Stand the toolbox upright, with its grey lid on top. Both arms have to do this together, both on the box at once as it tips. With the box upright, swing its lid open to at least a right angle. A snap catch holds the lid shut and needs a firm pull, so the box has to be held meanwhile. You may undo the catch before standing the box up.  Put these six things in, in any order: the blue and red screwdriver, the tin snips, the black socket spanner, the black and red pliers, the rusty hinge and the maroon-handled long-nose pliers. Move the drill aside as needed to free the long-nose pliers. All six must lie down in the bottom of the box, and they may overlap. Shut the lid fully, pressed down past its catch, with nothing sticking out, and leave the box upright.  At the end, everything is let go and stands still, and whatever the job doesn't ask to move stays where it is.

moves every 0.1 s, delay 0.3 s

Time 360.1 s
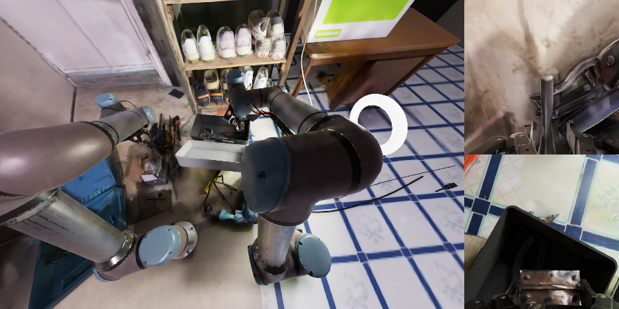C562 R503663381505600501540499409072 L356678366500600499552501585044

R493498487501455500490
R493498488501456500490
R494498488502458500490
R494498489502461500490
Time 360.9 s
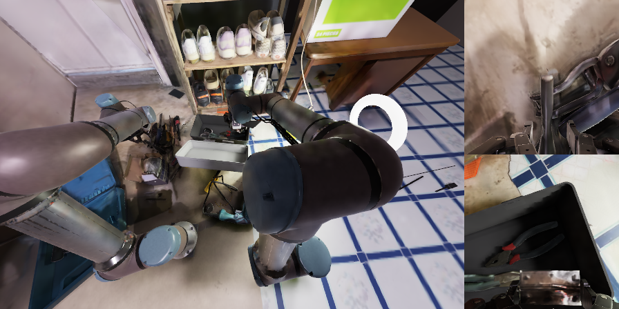C562 R500663376502600505591500459072 L356678366500600499552501585044

R498499495501484500490
R499498497501490500490
R499498498501494500490
R500498499
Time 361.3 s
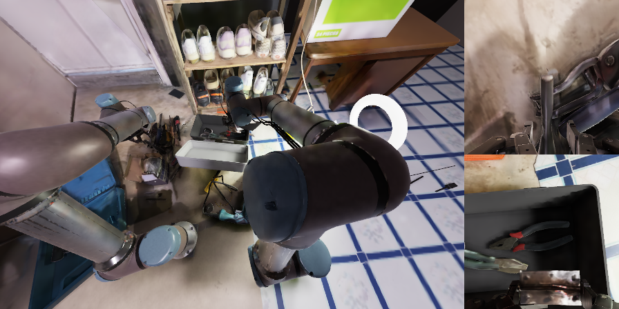C562 R499663374501600506598500482072 L356678366500600499552501585044

hold
hold
hold
hold
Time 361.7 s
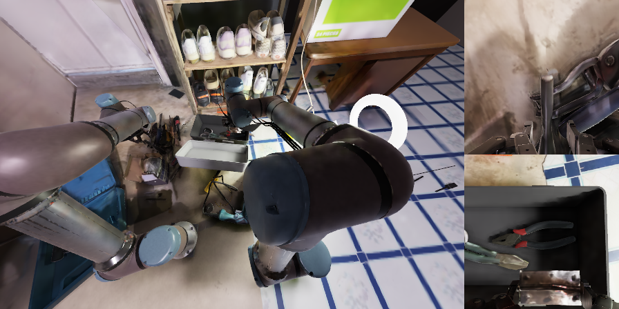C562 R499663373501600507599500488072 L356678366500600499552501585044

hold
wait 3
R500506500 L499503501500500500487
R500512500 L497506501500500500487
R500518500 L496509502500500500487
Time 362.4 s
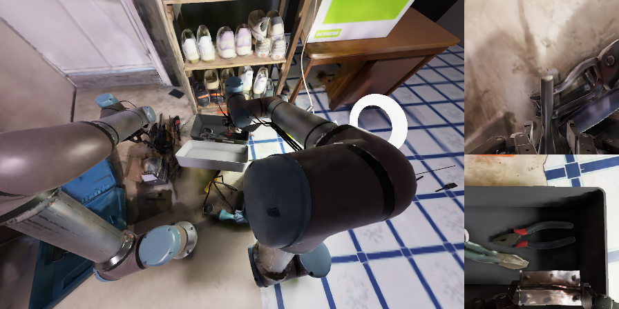C562 R499662373501600507599500489072 L356678366500600499552501585044

R500524500 L495511502
R500526500 L494512503
R500527500 L494512503
R500527500 L495512502
